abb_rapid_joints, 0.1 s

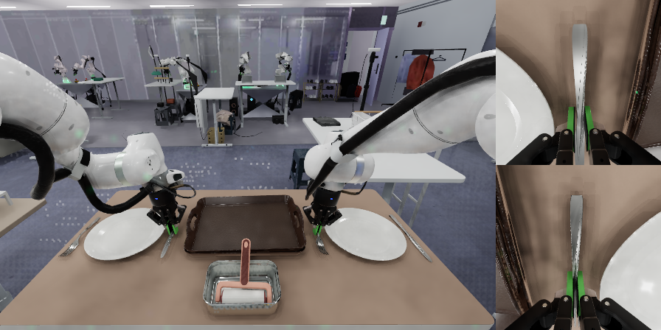R joints 26 11 -9 -124 13 129 7, 503 -226 25, -9 13 -99, 1 -99 -14, 6. L joints 5 8 -16 -129 -12 133 -3, 503 272 25, -8 -14 -99, 1 -99 14, 15. Camera -113 -2 573, 90 2 -44, 2 -100 -1
T_ROB_R: MoveAbsJ [25.6,11.2,-8.9,-123.9,12.5,128.8,7.4], vmax, fine, tool0;
T_ROB_R: g_MoveTo 6.4;
T_ROB_L: MoveAbsJ [4.5,8.0,-16.4,-129.0,-11.7,133.1,-2.9], vmax, fine, tool0;
T_ROB_L: g_MoveTo 14.7;

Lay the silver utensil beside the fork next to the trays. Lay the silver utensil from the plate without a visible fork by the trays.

T_ROB_R: MoveAbsJ [25.6,11.6,-8.7,-123.9,13.0,129.5,7.0], vmax, fine, tool0;
T_ROB_R: g_MoveTo 0.4;
T_ROB_L: MoveAbsJ [4.3,8.4,-16.4,-129.2,-11.3,133.9,-3.3], vmax, fine, tool0;
T_ROB_L: g_MoveTo 0.5;
